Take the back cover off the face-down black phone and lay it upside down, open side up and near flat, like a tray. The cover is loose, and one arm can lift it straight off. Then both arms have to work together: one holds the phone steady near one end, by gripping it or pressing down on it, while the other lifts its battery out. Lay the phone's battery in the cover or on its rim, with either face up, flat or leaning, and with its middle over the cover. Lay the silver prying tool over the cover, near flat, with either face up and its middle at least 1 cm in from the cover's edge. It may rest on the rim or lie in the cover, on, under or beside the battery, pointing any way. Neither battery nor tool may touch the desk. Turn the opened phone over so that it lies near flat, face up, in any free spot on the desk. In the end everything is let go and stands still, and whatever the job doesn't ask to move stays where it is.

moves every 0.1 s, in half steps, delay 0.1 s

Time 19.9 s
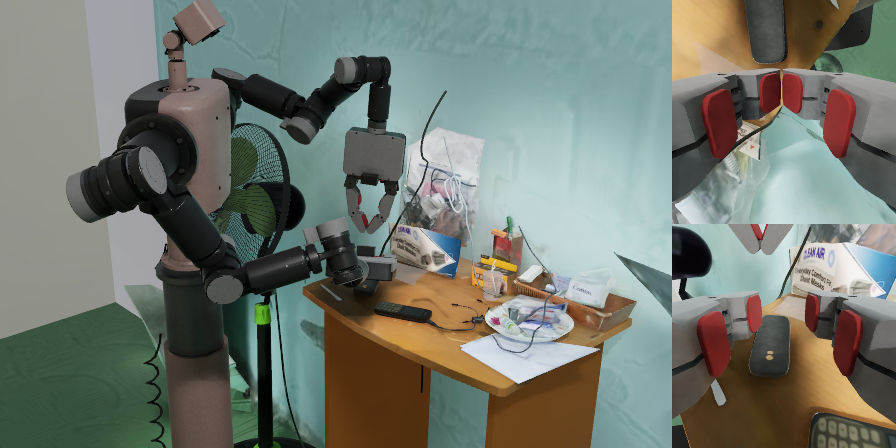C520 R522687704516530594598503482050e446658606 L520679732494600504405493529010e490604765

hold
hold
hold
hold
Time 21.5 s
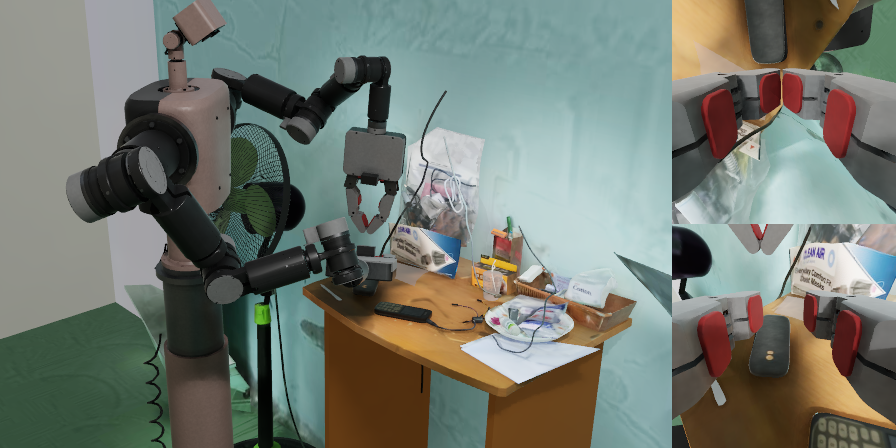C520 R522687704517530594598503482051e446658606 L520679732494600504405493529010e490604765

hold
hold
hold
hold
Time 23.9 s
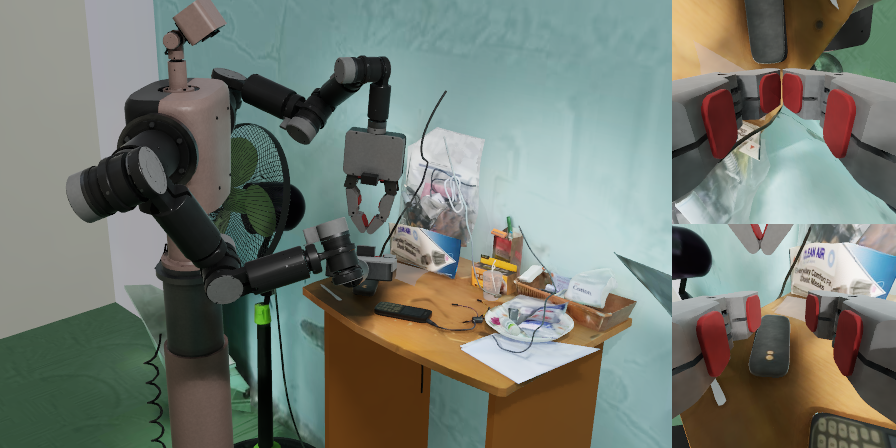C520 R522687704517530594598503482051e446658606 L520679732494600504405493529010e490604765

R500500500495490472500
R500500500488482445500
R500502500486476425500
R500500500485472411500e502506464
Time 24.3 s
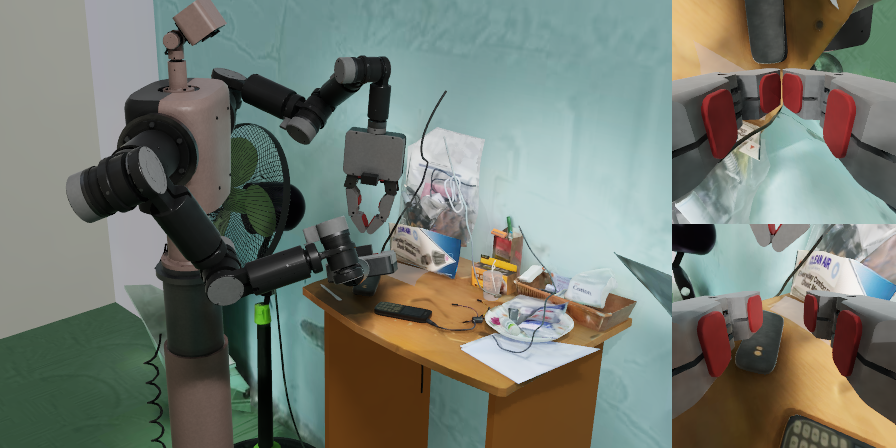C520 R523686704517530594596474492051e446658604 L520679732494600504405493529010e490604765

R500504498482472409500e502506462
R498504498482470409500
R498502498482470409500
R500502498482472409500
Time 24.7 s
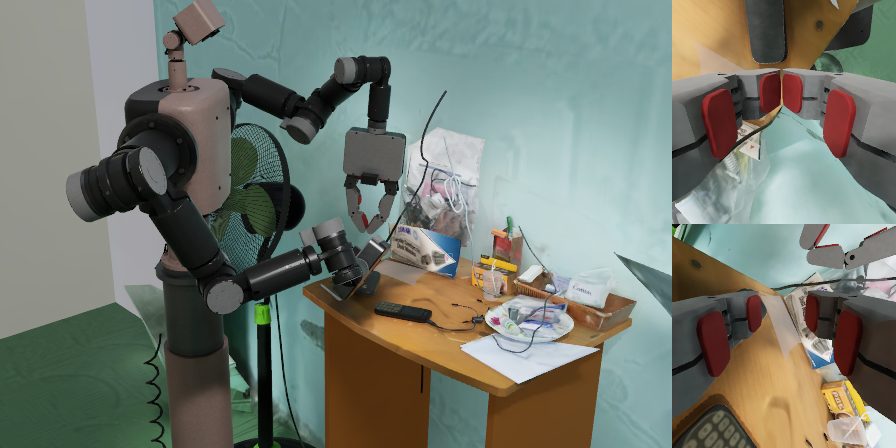C520 R522687704517530594556419516050e446659597 L520679732494600504405493529010e490604765

R500502500483470411505
R498502500483470411500
R500500498485472411500
R500500500484470409500
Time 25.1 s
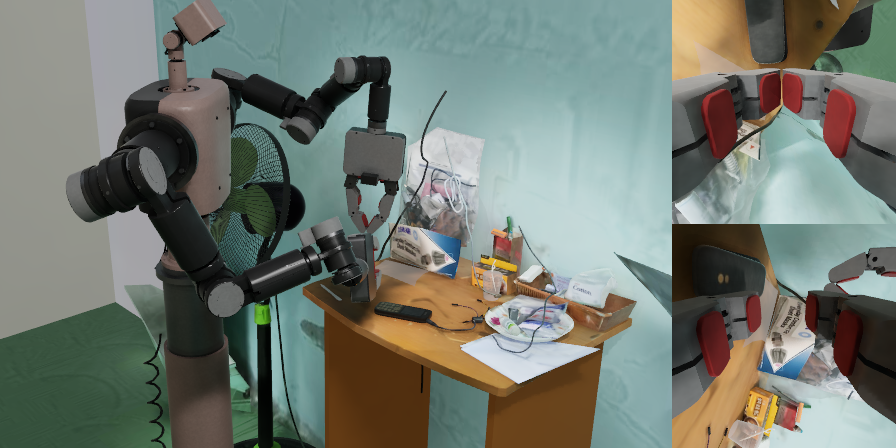C520 R522687704517530594486407533052e447659594 L520679732494600504405493529010e490604765

R500502500482470409500
R500502498483472411505
R500502498484472409500
R500502500484470409500
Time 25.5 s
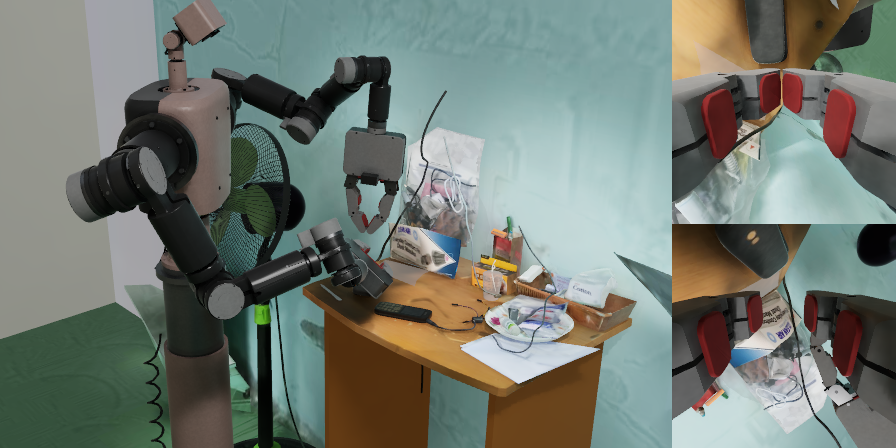C520 R523687704517530594423444532051e447659591 L520679732494600504405493529010e490604765

R500502500484474423500
R500500500487478435500
R496502498494490464511
R493506495499500492506
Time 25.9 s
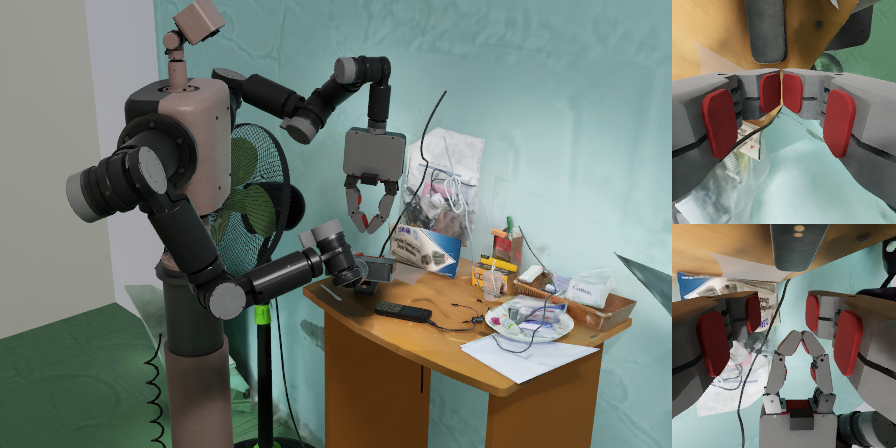C520 R523687704517530594402495519054e447659589 L520679732494600504405493529010e490604765

R489512493500502500516
R491512493500502500516
R491512495500502502505
R492510497
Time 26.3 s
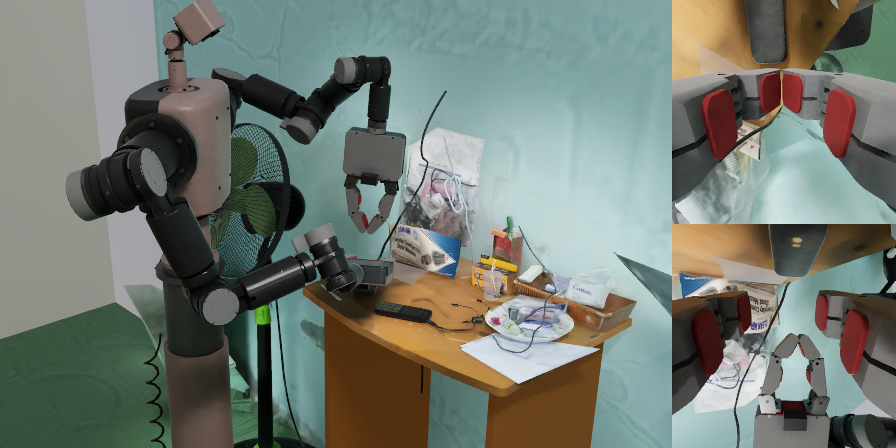C520 R521689702518530594402497520071e445661588 L520679732494600504405493529010e490604765

R493508495498500500519
R493508495498502500515
R494506497500502500506
R494508497
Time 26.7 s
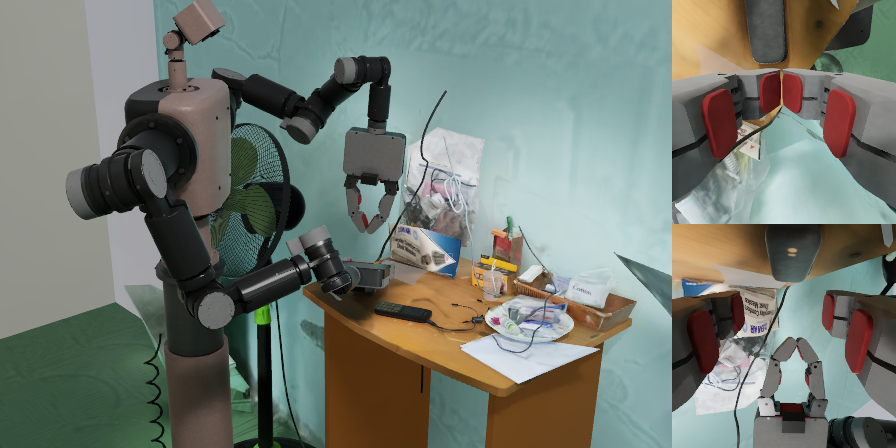C520 R520691702519530593402496521087e442663588 L520679732494600504405493529010e490604765

R496506496
R496504496
R496504498
R498504498500502500514
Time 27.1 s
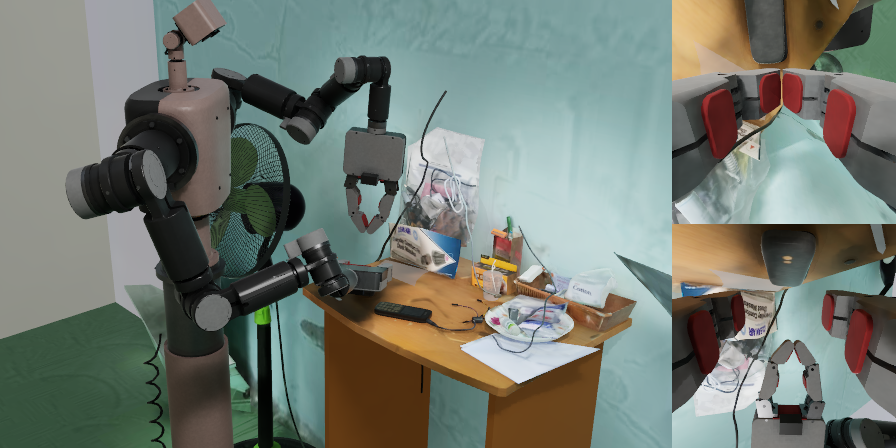C520 R518692701519530593402496521086e441663587 L520679732494600504405493529010e490604765

R498504498500502500514
R496504498500500500505
R496504498
R498504498
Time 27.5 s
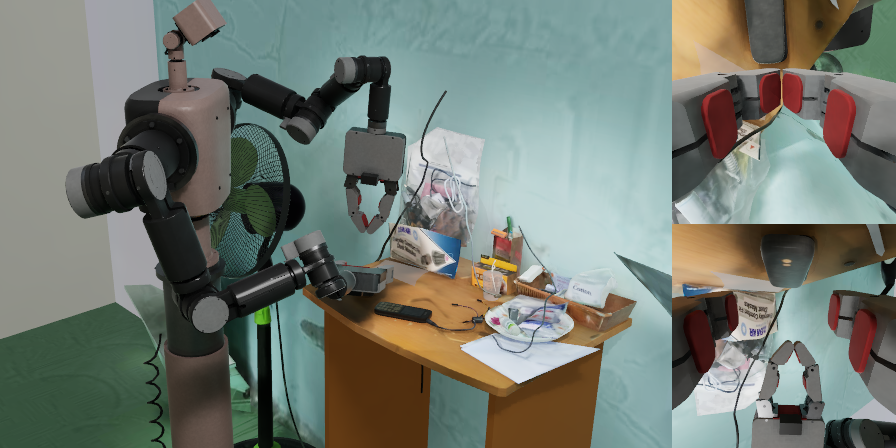C520 R518693701520530593402497522100e440664587 L520679732494600504405493529010e490604765

R498504498
R496504498
R496504496
R498504496500502500500
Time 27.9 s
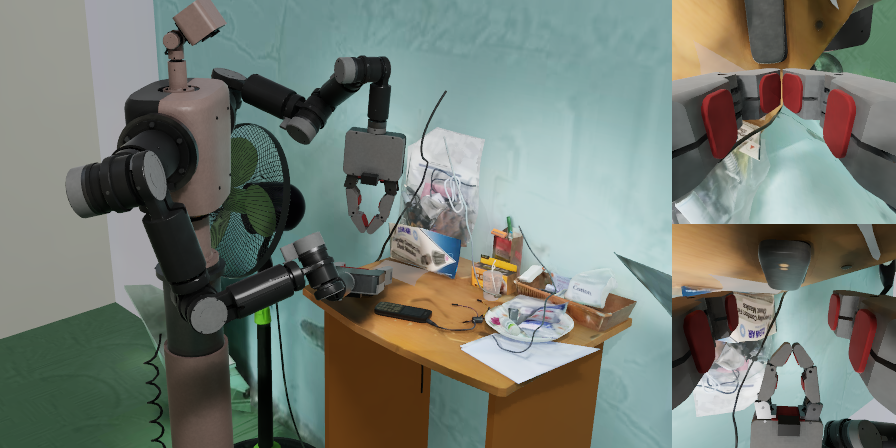C520 R517693700520530593402497522100e439665587 L520679732494600504405493529010e490604765

R498504498e488508505
R496504498
hold
hold
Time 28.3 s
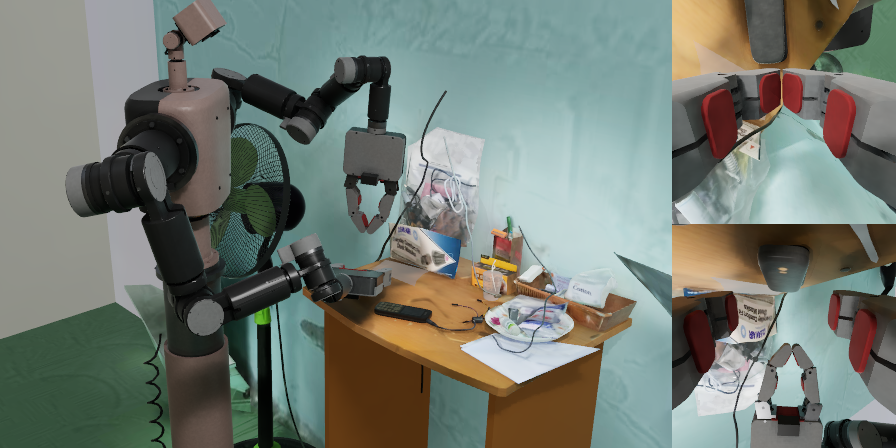C520 R517694700521530593403497523100e438666587 L520679732494600504405493529010e490604765

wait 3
R500502500
R500504502
R500504502
R500504502
R500504504
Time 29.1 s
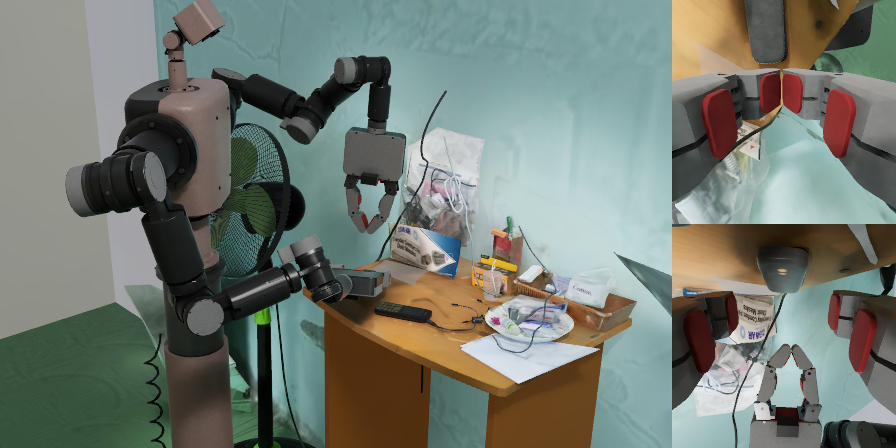C520 R517695700520530593403497522100e438666587 L520679732494600504405493529010e490604765

R500504504
R500504502500500500490
R500506502500500500490
R500504502
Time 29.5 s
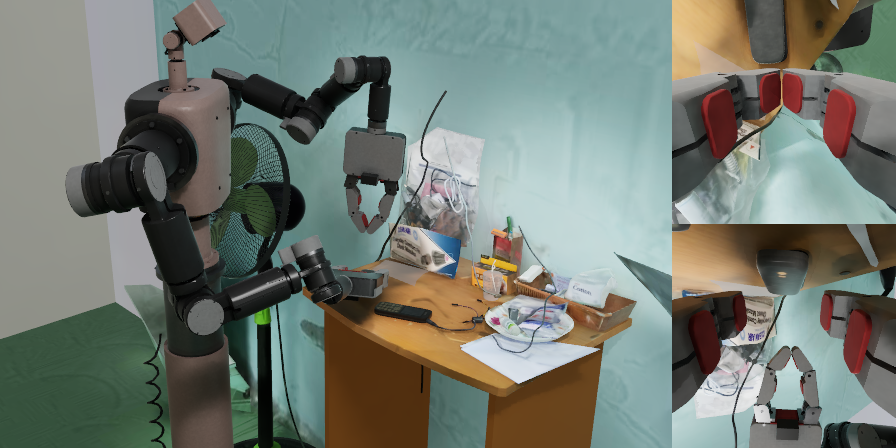C520 R517696700520530593403497522087e438666588 L520679732494600504405493529010e490604765

R500504502
R500504502
R500504502
R500504504
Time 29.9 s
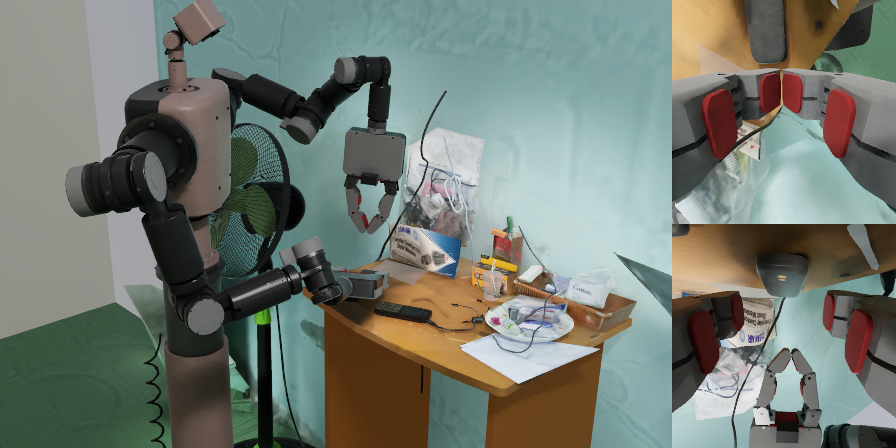C520 R517696701520530593403497522089e438666588 L520679732494600504405493529010e490604765

R500504504
R500504502
R500504502
R500504502
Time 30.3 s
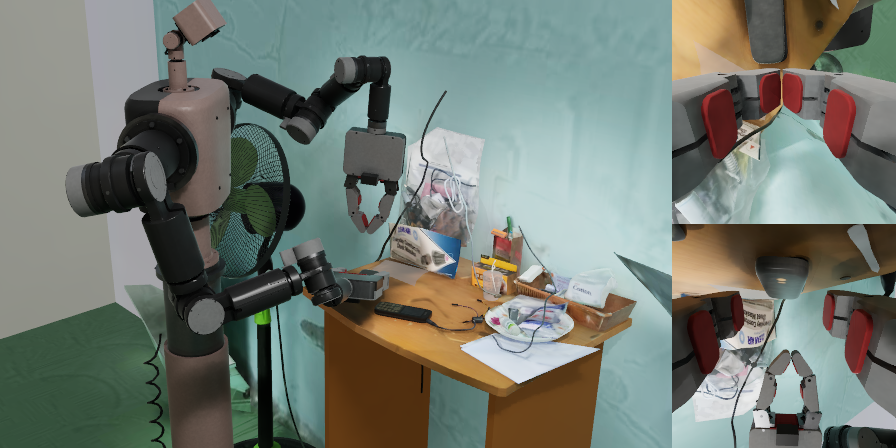C520 R517697701520530593403497522089e438666589 L520679732494600504405493529010e490604765

R500504502
R500504502498500500493
R500504502498500500493
R502504502500500500509
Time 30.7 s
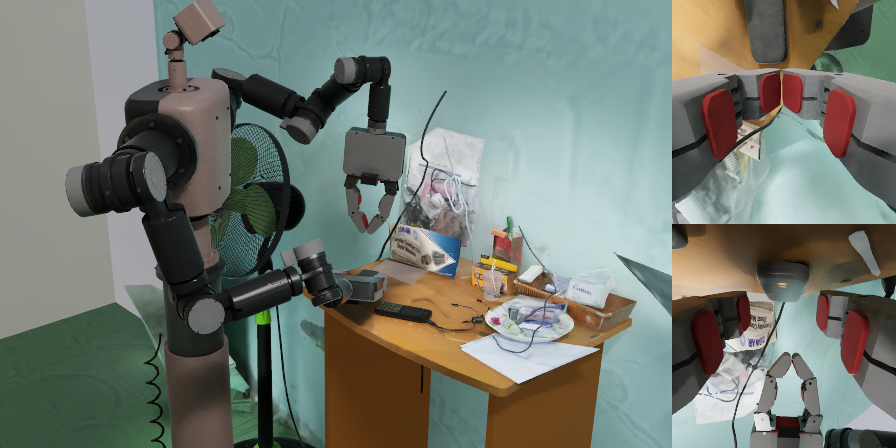C520 R517699701521531593403497523080e438666589 L520679732494600504405493529010e490604765

R500504504
R500504502
R500504502
R500504502
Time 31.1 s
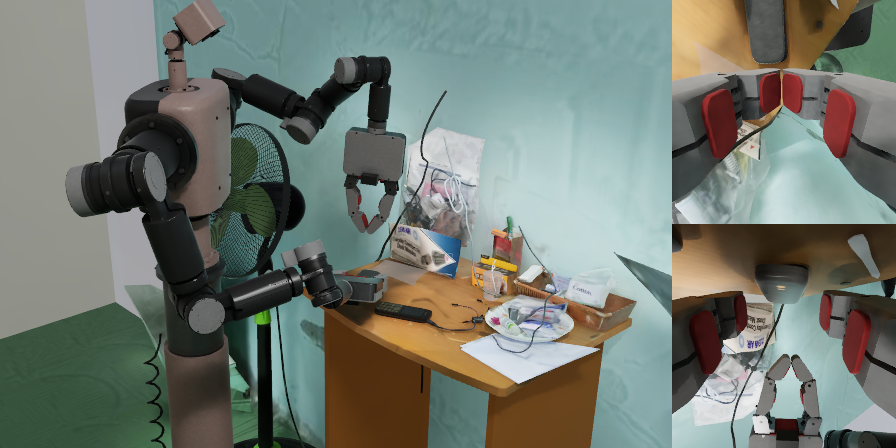C520 R517699702520531593403497522083e438666589 L520679732494600504405493529010e490604765

R500504502
R500504502
R500504502
R502504504
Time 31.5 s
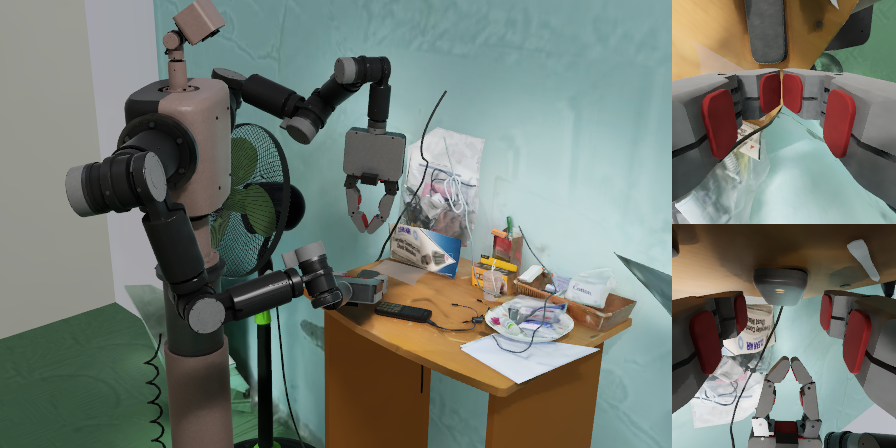C520 R517700703520531593403497522083e438666590 L520679732494600504405493529010e490604765

hold
R500502500500500500493
R500504500500500500493
R500506502
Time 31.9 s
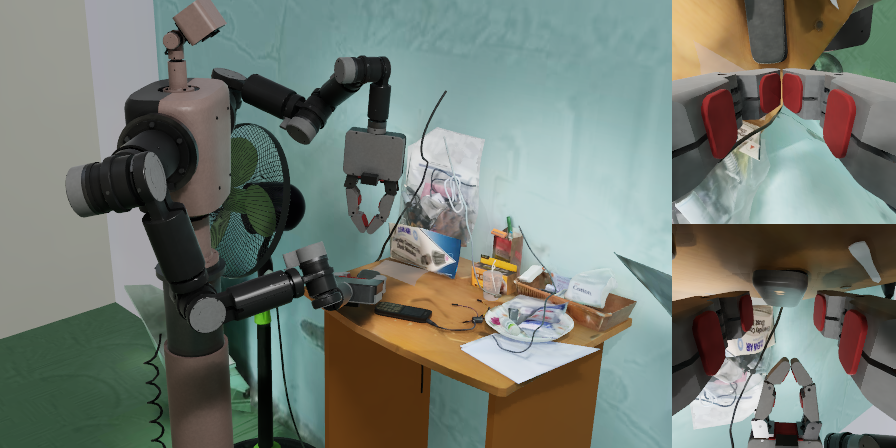C520 R517701703520531593403497522073e438665590 L520679732494600504405493529010e490604765

R500504502
R500504502
R500504502
R500504502
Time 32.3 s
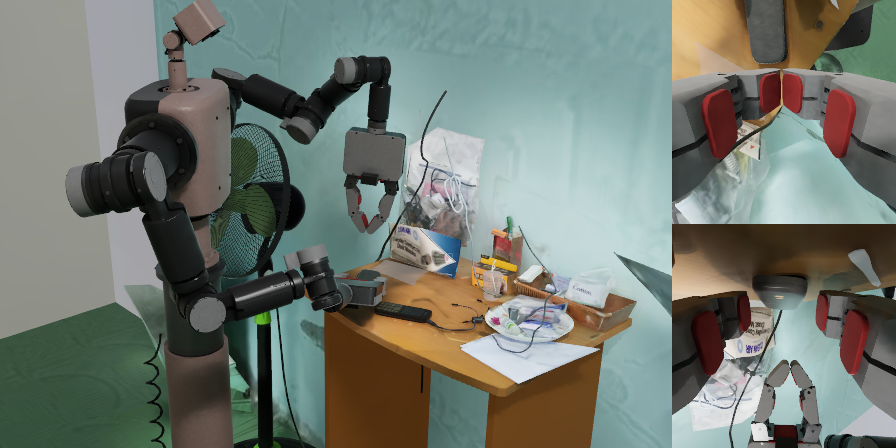C520 R517702703520531593403497522075e438665590 L520679732494600504405493529010e490604765

R502504500
R502504500
R500504502
hold
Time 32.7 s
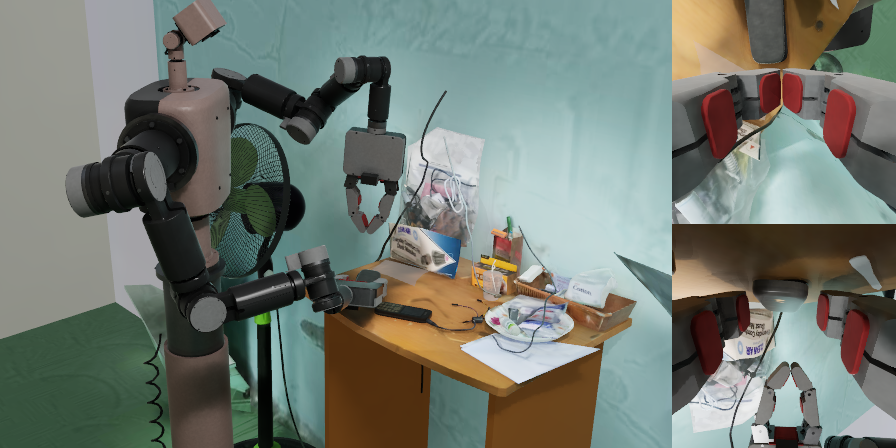C520 R517703703520531593403497522075e438665591 L520679732494600504405493529010e490604765

R500502500
R500504500
hold
R502504500
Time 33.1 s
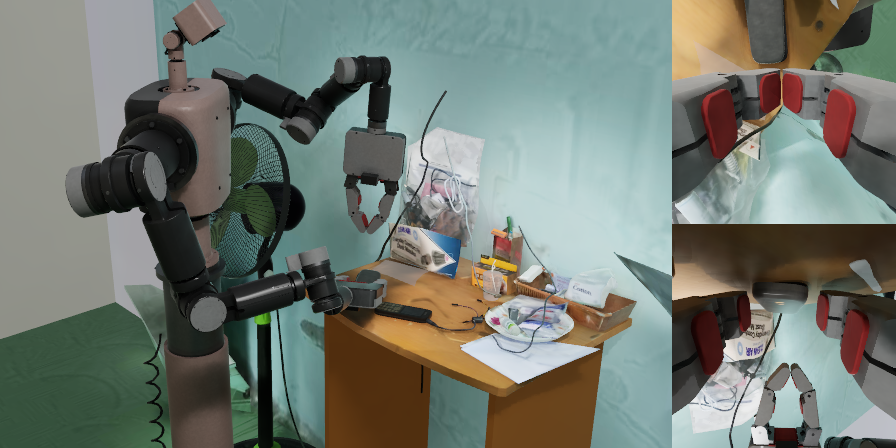C520 R517704704520531593403497522076e438665591 L520679732494600504405493529010e490604765

R502504500
R500504500
R500504500
R500506500
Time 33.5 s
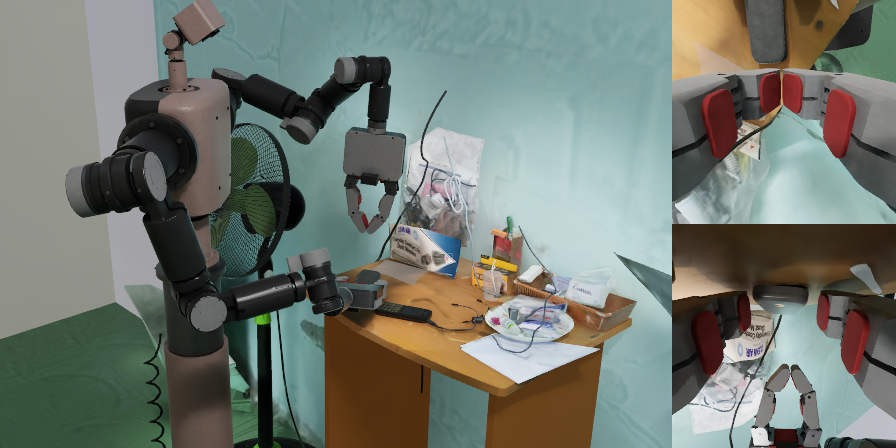C520 R517704704520531593403497522075e439665591 L520679732494600504405493529010e490604765

R500500500
R500500500
hold
hold
